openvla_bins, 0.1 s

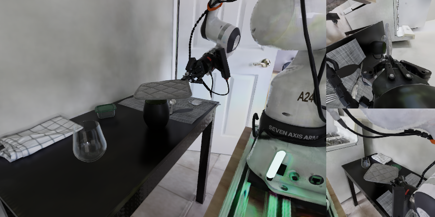R 94 -124 753, -71 57 -41, -39 -81 -45, 6. Camera 334, 0 -93 -37

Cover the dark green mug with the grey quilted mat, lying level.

128 128 128 128 128 128 1
